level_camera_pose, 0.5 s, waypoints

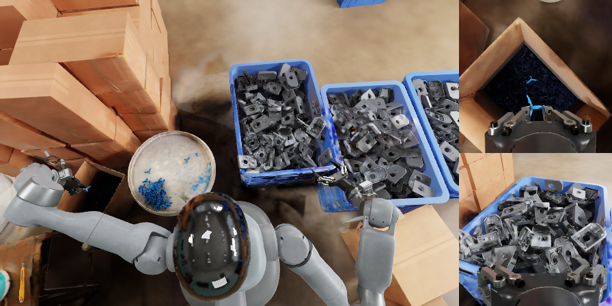R 407 938 273, -36 57 74, 90 0 44, 97. L -761 1105 195, 1 100 -1, 44 -1 -90, 18. Camera 1153, -1 94 34, 100 1 0
R602734318464557574590500544097 L310776299501600499544499410018

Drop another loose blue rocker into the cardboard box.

L309776299500600500545500411040
